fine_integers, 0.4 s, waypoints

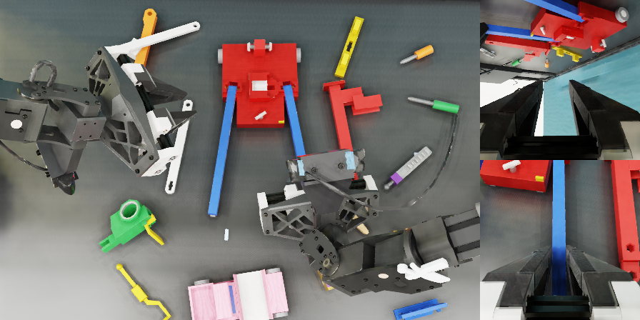R 49 -86 28, 75 14 -64, 19 -98 0, 12. L 100 80 140, 34 -62 -71, 87 49 -1, 23. Camera -149 -10 780, 27 2 -96, 3 -100 -1
4925,-8611,2803,-27649,-2667,-12897,1175,9955,7967,13976,12268,20922,-5095,2328

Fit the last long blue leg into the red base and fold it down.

4856,-8678,2848,-27569,-2633,-12997,2526,9951,7969,13998,12270,20911,-5101,2366
